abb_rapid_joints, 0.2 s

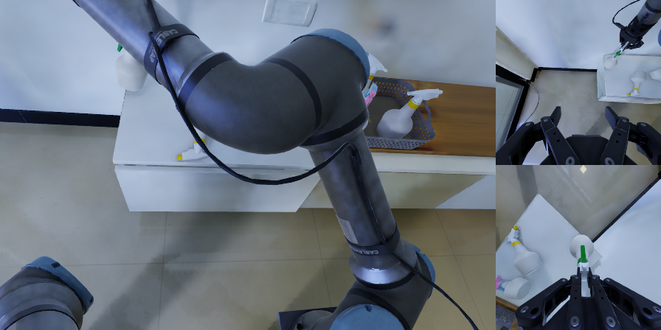R joints -48 -139 -37 -91 81 -92, 736 116 221, 15 -5 -99, 72 69 7, 14. L joints -45 -53 -111 -85 72 40, 372 371 418, 48 2 -88, 3 -100 -1, 88. Camera 10 -20 734, 52 -20 -83, -10 -98 17
T_ROB_R: MoveAbsJ [-48.4,-139.0,-36.5,-91.0,80.5,-92.1], vmax, fine, tool0;
T_ROB_R: g_MoveTo 14.2;
T_ROB_L: MoveAbsJ [-44.7,-53.1,-110.6,-84.7,72.2,40.1], vmax, fine, tool0;
T_ROB_L: g_MoveTo 87.6;

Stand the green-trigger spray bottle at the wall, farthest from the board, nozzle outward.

T_ROB_R: MoveAbsJ [-49.2,-140.6,-35.7,-87.5,79.7,-106.2], vmax, fine, tool0;
T_ROB_R: g_MoveTo 0.2;
